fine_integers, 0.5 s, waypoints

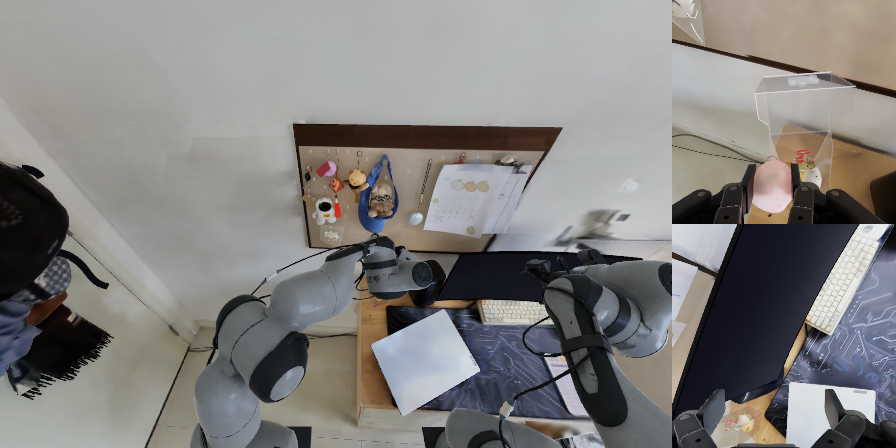R 356 -494 449, 49 1 -87, -79 -42 -45, 89. L 533 -79 253, 55 20 -81, 28 -96 -5, 34. Camera -63 75 1153, 70 1 -71, 0 -100 -2
35589,-49420,44926,-23536,14977,-6132,8946,53345,-7915,25347,-28451,-3871,-9058,3419

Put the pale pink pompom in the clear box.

35594,-49416,44929,-23556,14968,-6096,8960,54860,-10196,24282,-28722,-4047,-9241,1
